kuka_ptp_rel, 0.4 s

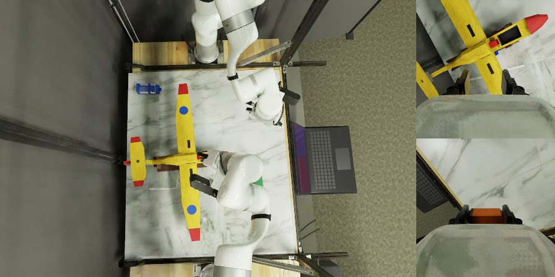R joints 25 0 -61 10 63 228, -221 -127 209, -13 -7 -99, 87 -49 -8, 54. L joints -9 -6 -69 23 70 189, 5 46 307, 35 -16 -92, -83 40 -39, 46. Camera 16 134 1284, -1 -17 -98, -100 3 0

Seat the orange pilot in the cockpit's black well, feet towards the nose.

R: GRIP(13.8)
L: PTP_REL {A1 -3.75, A2 1.58, A3 -4.91, A4 4.67, A5 1.74, A6 2.29}
L: GRIP(45.8)
